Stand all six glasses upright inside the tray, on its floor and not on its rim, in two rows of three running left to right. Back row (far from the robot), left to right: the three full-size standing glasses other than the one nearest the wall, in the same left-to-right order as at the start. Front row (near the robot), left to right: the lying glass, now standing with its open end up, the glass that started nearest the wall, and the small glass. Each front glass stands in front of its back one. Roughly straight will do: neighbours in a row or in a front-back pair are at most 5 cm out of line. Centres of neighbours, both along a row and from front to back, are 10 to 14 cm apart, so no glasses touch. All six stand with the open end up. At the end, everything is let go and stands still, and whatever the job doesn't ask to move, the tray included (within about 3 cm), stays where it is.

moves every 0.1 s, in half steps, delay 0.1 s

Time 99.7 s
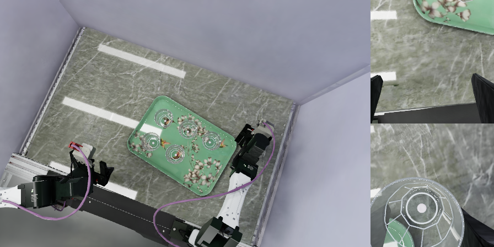C581 R568755280538566565586500450061 L419727252538571559591480464086

R500506500
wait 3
R484460493500494498490
R469418484500488500490
R443408471500484500490
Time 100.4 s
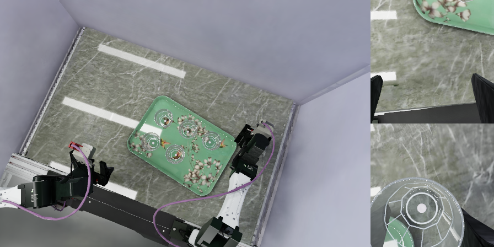C581 R567755279537567565587500450061 L419727252538571559591480464086

R428408466502482498490
R416430464502480498490
R427474470498484502490
R420508466492484506490
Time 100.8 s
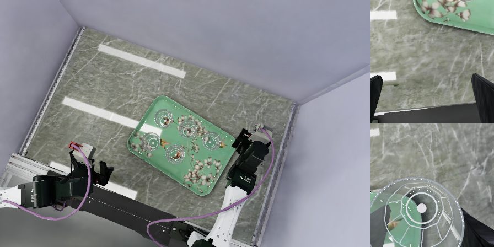C581 R560739274535562570590499455061 L419727252538571559591480464086

R418522462490484506490
R408520455492484504490
R424504466496486502490
R427496468498486500490
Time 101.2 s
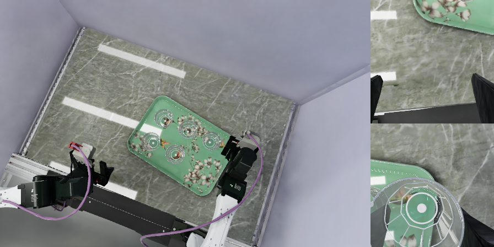C581 R547741267528565570593500463061 L419727252538571559591480464086

R427498468498486500490
R414510458496486502490
R430510465494488502490
R434508465496490502490
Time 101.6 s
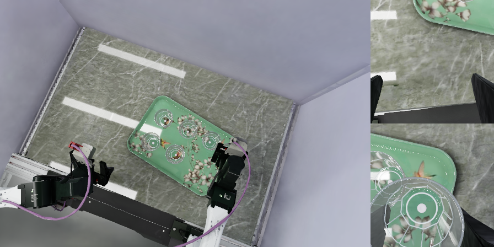C581 R537740263524564573595500469061 L419727252538571559591480464086

R434510463496492502490
R418516454494490502490
R432512463494492502490
R440522465494494502490
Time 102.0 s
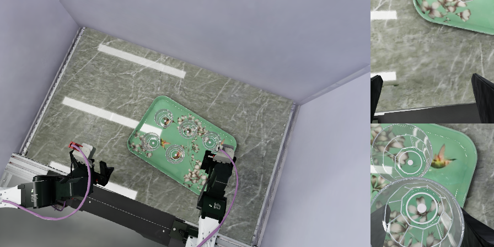C581 R527739257518563575597500477061 L419727252538571559591480464086

R444542463494496502490
R434560457492494502490
R447544469494494502490
R469544488500496502490
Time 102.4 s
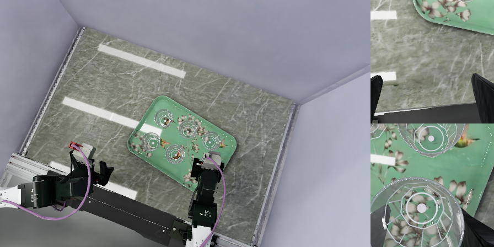C581 R516745251513566574599499484061 L419727252538571559591480464086

R486558499502496500490
R486586497500494500490
R488566501
R491550514506494500490
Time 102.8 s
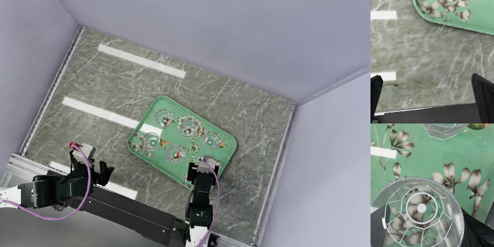C581 R514756247511568573599499486061 L419727252538571559591480464086

R493540524508492500490
R493548520506490500490
R493550514502492500490
R493530514504492500490
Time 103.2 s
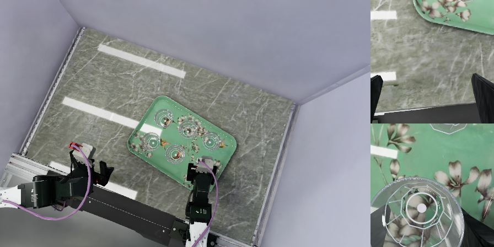C581 R513763247509567574599500488061 L419727252538571559591480464086

R497520516504496498490
R497518514
R500524510
R498530506
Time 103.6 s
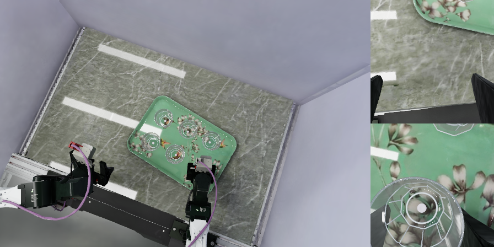C581 R512766248508565575600500490061 L419727252538571559591480464086

R498524504
R498522506
R498522506
R498522506
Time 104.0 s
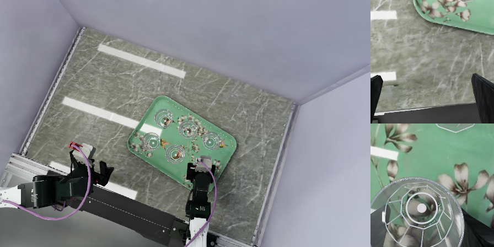C581 R513769248508565575600500490061 L419727252538571559591480464086

R498520504
R498512504
R498510504
R498510502
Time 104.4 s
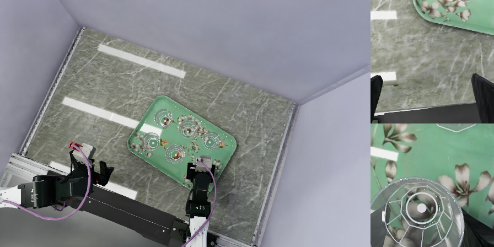C581 R513770249508565576600500490061 L419727252538571559591480464086

R498512502
R498510500
R498506500
R500506496
